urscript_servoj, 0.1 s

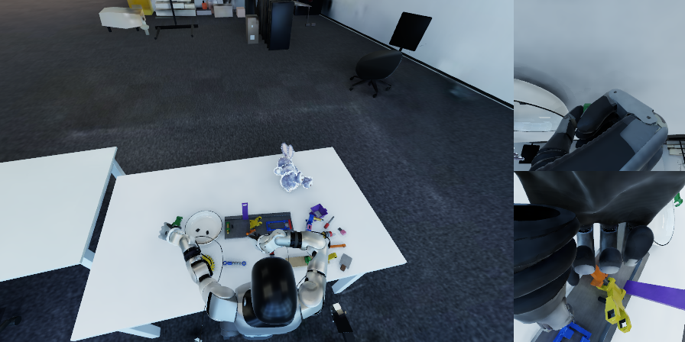R joints -78 -35 73 -14 -56 -41 55, 294 -14 76, 68 -49 -55, 1 -74 68, 25, tips 6 -78 135, 6 -115 133, 13 -77 86, 27 -80 86, 39 -82 70. L joints -38 33 25 44 50 38 -21, 372 413 36, 62 -20 -76, 28 96 -2, 35, tips 7 69 135, 3 117 134, 10 78 85, 25 81 82, 38 84 71. Camera -129 50 1011, 66 -4 -75, -4 -100 2
servoj([-1.3651, -0.6099, 1.2700, -0.2503, -0.9769, -0.7196, 0.9540]) # right
rq_move(182) # right
set_thumb([0.006, -0.078, 0.135]) # right
set_index([0.006, -0.115, 0.133]) # right
set_middle([0.013, -0.077, 0.086]) # right
set_ring([0.027, -0.080, 0.086]) # right
set_little([0.039, -0.082, 0.070]) # right
servoj([-0.6685, 0.5773, 0.4309, 0.7702, 0.8762, 0.6579, -0.3616]) # left
rq_move(146) # left
set_thumb([0.007, 0.069, 0.135]) # left
set_index([0.003, 0.117, 0.134]) # left
set_middle([0.010, 0.078, 0.085]) # left
set_ring([0.025, 0.081, 0.082]) # left
set_little([0.038, 0.084, 0.071]) # left

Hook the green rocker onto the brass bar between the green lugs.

rq_move(171) # right
set_ring([0.028, -0.080, 0.086]) # right
servoj([-0.6737, 0.5828, 0.4305, 0.7646, 0.8786, 0.6493, -0.3581]) # left
rq_move(255) # left
